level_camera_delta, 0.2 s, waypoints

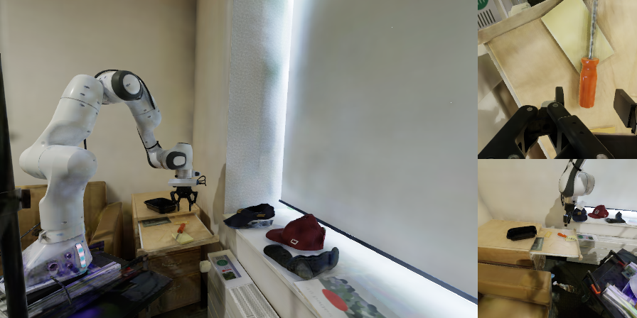R -279 417 1193, -1 100 -2, -100 -1 -3, 56. Camera 555, 0 12 99, 100 -2 0

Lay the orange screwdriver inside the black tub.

R505502511502498500501
